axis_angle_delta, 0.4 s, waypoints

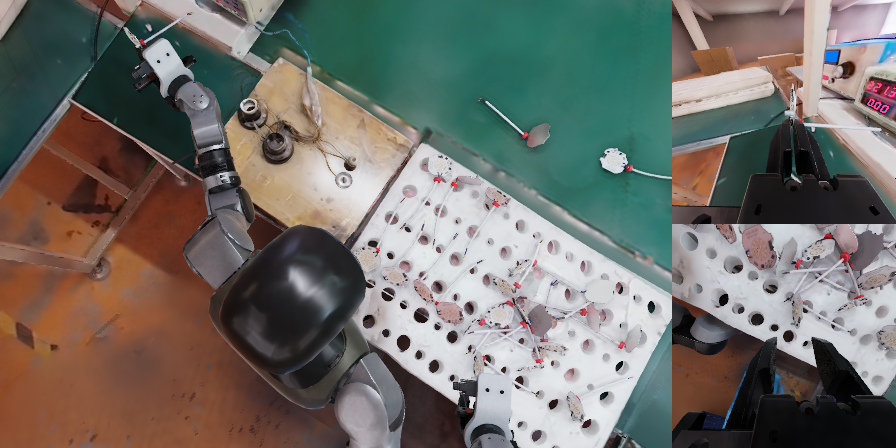R 96 -293 108, 40 17 -90, 56 -83 9, 36. L 169 547 112, 6 99 -11, 99 -7 -11, 2. Camera 41 -37 987, 13 11 -98, 66 -75 0

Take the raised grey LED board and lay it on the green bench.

right position: 0.2 -0.1 0.2; rotation: -0.24 -0.95 0.18 0.6; gripper: 3.6
left position: -0.9 1.3 -1.1; rotation: -0.80 0.01 0.60 4.2; gripper: 0.0
